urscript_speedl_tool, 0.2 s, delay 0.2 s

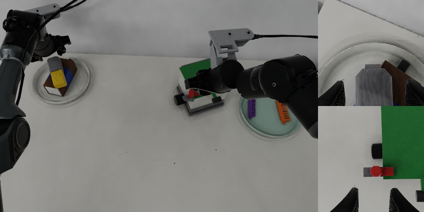R 105 493 345, -30 87 39, 94 19 29, 30. L -331 580 522, -18 89 42, 92 1 39, 55. Camera 688, 0 86 51, 100 0 0

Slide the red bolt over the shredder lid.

halt
